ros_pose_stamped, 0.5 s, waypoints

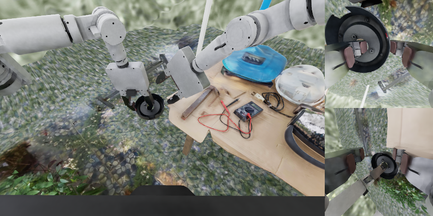R 588 -14 759, 47 34 -82, -66 -48 -58, 101. L 561 113 655, 4 -16 -99, 18 97 -15, 62. Base. Head 0 50. Camera 62 -2 1249, 64 0 -77, 0 -100 0
right_pose: {position: {x: 0.5882, y: -0.0138, z: 0.7585}, orientation: {x: -0.849, y: 0.434, z: -0.137, w: 0.270}}
right_gripper: {position: 0.1010}
left_pose: {position: {x: 0.5609, y: 0.1130, z: 0.6548}, orientation: {x: 0.087, y: 0.993, z: -0.077, w: 0.025}}
left_gripper: {position: 0.0622}
base: {forward: 0.0000, left: 0.0000, turn_left: 0.000}
head: {pan: 0.002, tilt: 0.873}

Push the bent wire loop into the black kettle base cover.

right_pose: {position: {x: 0.5922, y: -0.0119, z: 0.7561}, orientation: {x: -0.849, y: 0.433, z: -0.137, w: 0.270}}
right_gripper: {position: 0.1005}
left_pose: {position: {x: 0.5606, y: 0.1099, z: 0.6521}, orientation: {x: 0.087, y: 0.993, z: -0.077, w: 0.024}}
left_gripper: {position: 0.0611}
